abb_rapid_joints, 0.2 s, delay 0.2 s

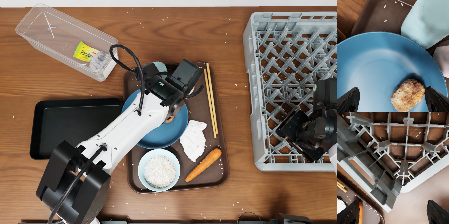R joints -5 72 62 -69 -1 37, 234 -271 167, 18 1 -98, -68 -73 -13, 61. L joints -37 106 81 -52 -24 -64, 361 73 121, 42 21 -88, 50 -87 3, 58. Camera 49 30 889, 33 1 -94, 0 -100 -1
T_ROB_R: MoveAbsJ [-4.6,72.2,62.0,-69.1,-1.4,37.2], vmax, fine, tool0;
T_ROB_R: g_MoveTo 60.6;
T_ROB_L: MoveAbsJ [-36.9,106.3,80.8,-51.5,-23.9,-64.4], vmax, fine, tool0;
T_ROB_L: g_MoveTo 57.5;

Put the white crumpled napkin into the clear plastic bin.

T_ROB_R: g_MoveTo 60.3;
T_ROB_L: MoveAbsJ [-46.2,103.8,77.7,-53.1,-27.7,-70.8], vmax, fine, tool0;
T_ROB_L: g_MoveTo 57.0;
